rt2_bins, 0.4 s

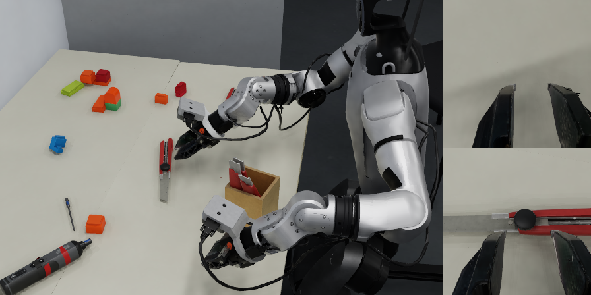R 401 14 58, 75 20 -63, 26 -97 -1, 32. L 259 322 75, 71 -18 -68, -24 -97 1, 24. Camera 87 1010 819, 17 -79 -59, -98 -21 0

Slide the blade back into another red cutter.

0 142 132 118 128 127 128 211 128 128 128 128 128 128 180
